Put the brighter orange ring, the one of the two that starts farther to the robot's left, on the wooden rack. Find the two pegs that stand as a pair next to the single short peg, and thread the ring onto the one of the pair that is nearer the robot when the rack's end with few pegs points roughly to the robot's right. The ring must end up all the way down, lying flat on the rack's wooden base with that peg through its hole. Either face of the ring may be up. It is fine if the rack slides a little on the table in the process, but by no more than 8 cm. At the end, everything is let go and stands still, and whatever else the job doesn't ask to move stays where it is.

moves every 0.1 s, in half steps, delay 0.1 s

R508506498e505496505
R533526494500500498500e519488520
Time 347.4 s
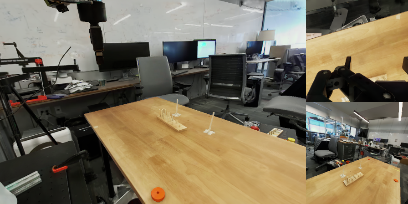C517 R457506379493598520467479592082e384414279

R570554484497500497500e542476543
R612590468495500495500e571464571
R645626447490498494500e604458595
R663660426488496495500e637458612
R665686403484492496500e666466619
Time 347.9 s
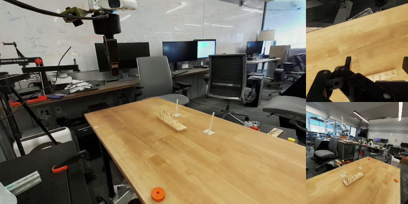C517 R471518374497598518467482593082e392411286

R653702379483488496500e688482618
R605650410487490497500e645494585
R588652399487488497500e650508573
R573654387487486497500e654524562
R565664364485484498500e663536556
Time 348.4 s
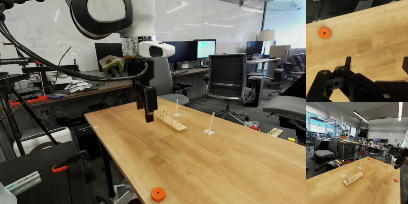C517 R493550355500600510463491593082e419408303

R547668352485482498500e665548549
R528654365485482500500e654554538
R514624391490484501500e626552524
R507584428494488501500e588540513
R507544461498490499500e549524506
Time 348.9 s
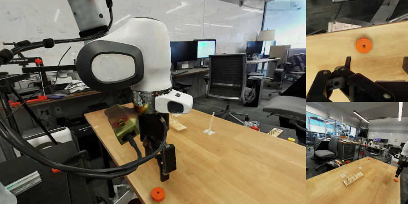C517 R499577330500600501456499590082e443415310

R513516484500492498500
R516500496500494498500
R516496498
R514496497
R511496495
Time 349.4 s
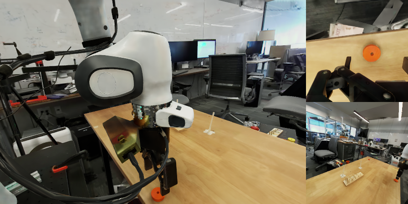C517 R499581327499600500454499589082e449417311

R509498496
R507498496
R503500497
hold
hold
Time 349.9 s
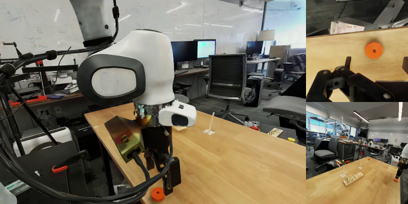C517 R500580327500600500453500588082e449417311

hold
hold
R496516501500500500477
R495528503500500500477
R497528505500500500480
R502532508500500498488
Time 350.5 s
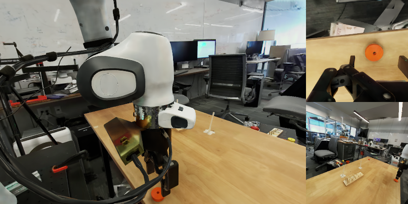C517 R499582327499600500453500588067e450418311

R504532509
R505530511
R503526512
R503522512
R503522512
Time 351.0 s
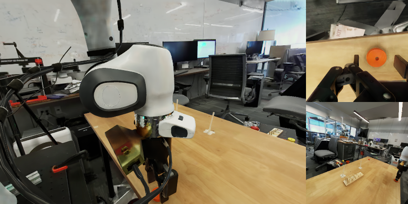C517 R499587326499600499453500588059e455421313

R505518511
R505518511
R505516511
R503512512
R503508512
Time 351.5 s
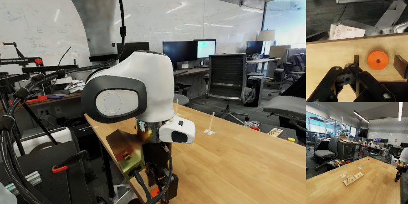C517 R499590326499600499452500588059e458423314

R502504510
R502502510
R502500510
R502502508
R499502504
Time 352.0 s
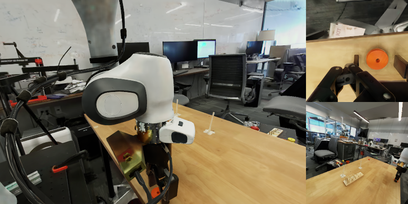C517 R500590327500600499452501588059e458424315

hold
hold
hold
hold
hold
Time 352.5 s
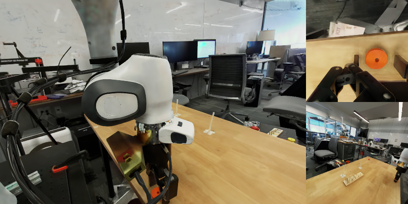C517 R500591328500600500452501588059e459425315

hold
hold
R498498500500500500460
R498498500500500500460
R500498500500500500460
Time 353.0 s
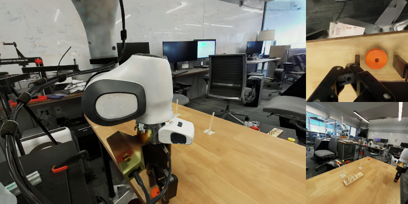C517 R500591328500600500453500588052e459425315

R500498500500500500460
R500498500500500500461
R500498500500500500463
R500498500500500500463
R500498500500500500463
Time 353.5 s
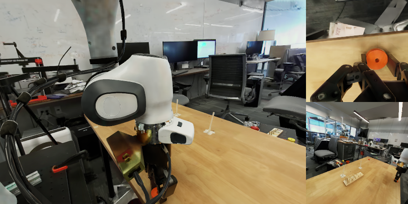C517 R500591328500600500453500588036e458424315

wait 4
R502480508
R504464517
R509450543
R508442566
R508448566
R512456573
R517466576
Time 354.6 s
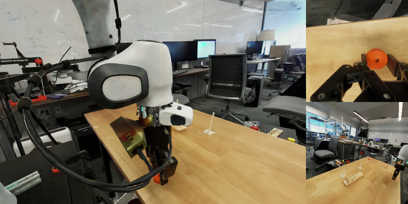C517 R501583337501600501453500588036e452420316

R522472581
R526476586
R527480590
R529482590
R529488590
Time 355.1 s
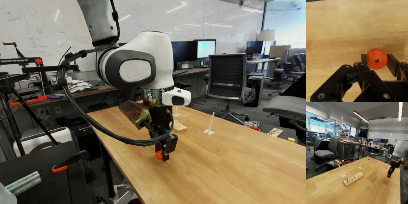C517 R504577353501600502453499588036e448419320

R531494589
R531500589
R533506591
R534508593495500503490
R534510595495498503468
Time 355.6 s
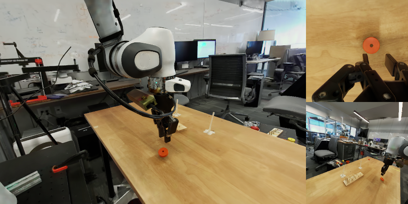C517 R508573370501600503454498589027e447420325

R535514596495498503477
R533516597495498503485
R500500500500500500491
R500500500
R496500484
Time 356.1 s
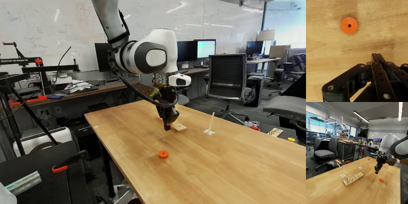C517 R511573384501600503454498589000e448424331

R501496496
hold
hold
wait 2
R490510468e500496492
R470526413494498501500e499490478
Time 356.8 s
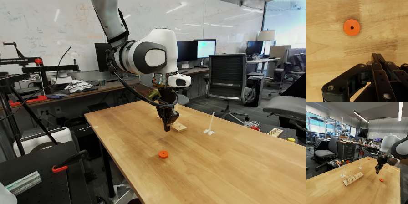C517 R511572383501600503454498589000e448423330

R461534388492496502500e497486472
R470524406494496501500e498488476
R483510442498494499500
R496498476500494498500
R502494491500494498500
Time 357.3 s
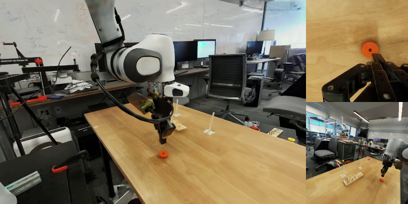C517 R505578369499600500456499590000e449422327

R503494495500494498500
R503496495500494498500
R503498495498494499500
R503500495
R503500495
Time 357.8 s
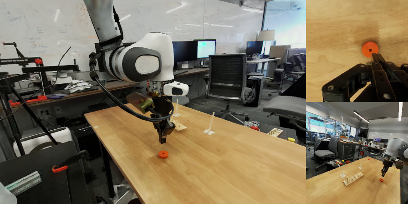C517 R505577369500600500454500589000e448422327

hold
hold
hold
hold
hold
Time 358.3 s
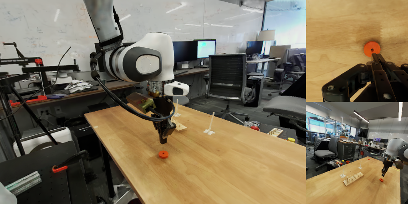C517 R506577368500600500453500588000e448421327

hold
hold
hold
R500506500500500500540
R500512500500500500540
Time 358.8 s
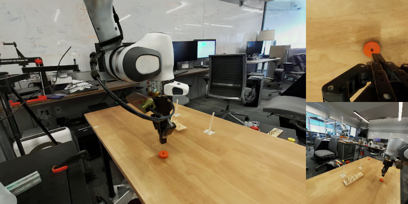C517 R506577368500600500453500588001e448422327

R500526500500500500540
R500540502500500500540
R503550503502500500540
R503554505502500500533
R506552507502500500525
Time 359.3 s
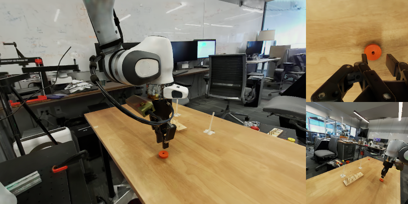C517 R505580368500600499453501588038e449423328

R506542509502500501517
R509536510502502501509
R509532512
R512532514
R512530514
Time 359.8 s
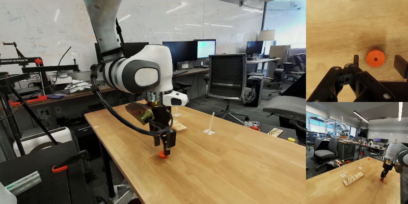C517 R504585367500600499453501588060e452426330

R510530514
R510530514
R510526514
R510522514
R510520514
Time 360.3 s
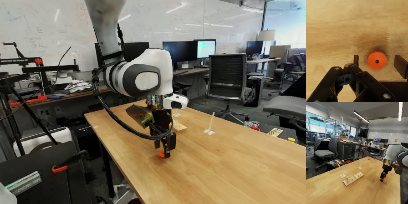C517 R504587367500600499452501588060e454427331

R510516514
R509514510
R506512507
R503506503
hold
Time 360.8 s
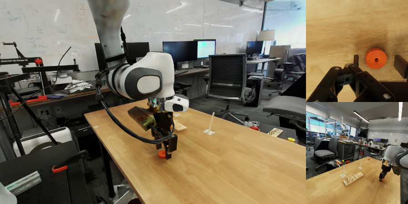C517 R506589368500600500454500589060e456429332

hold
R498496500
R498496499
R500496498
R500496498
R500496498
R500496498
R500496498
R500496498
R500496498500500500460
R498496499500500500460
